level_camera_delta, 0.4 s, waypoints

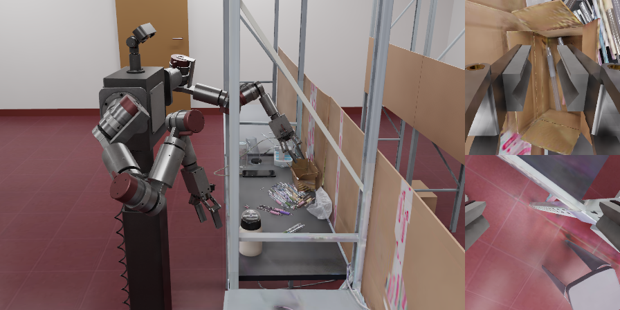R -66 719 1319, 30 95 -5, 55 -21 -81, 82. L 286 709 1900, 50 84 -20, -86 51 -2, 21. Camera 855, 0 34 94, 100 0 0

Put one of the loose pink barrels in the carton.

R500500500500500500500 L446500458502508481501
